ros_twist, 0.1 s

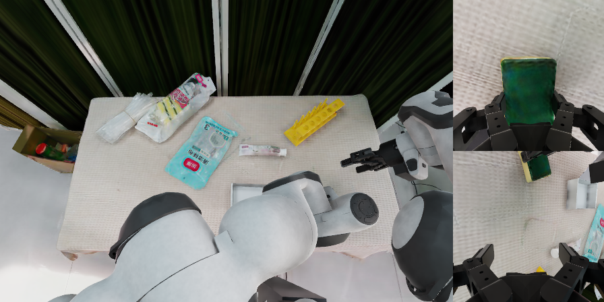R 467 -396 130, -8 57 -82, 0 82 57, 85. L 291 -290 27, 0 0 -100, 37 -93 0, 56. Camera 194 11 884, 38 0 -92, 4 -100 1

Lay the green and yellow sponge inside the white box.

right_twist: {linear: {x: 0.000, y: 0.000, z: 0.000}, angular: {x: 0.00, y: 0.00, z: 0.00}}
right_gripper: {position: 0.085}
left_twist: {linear: {x: 0.003, y: 0.001, z: 0.089}, angular: {x: -0.01, y: -0.03, z: 0.01}}
left_gripper: {position: 0.015}
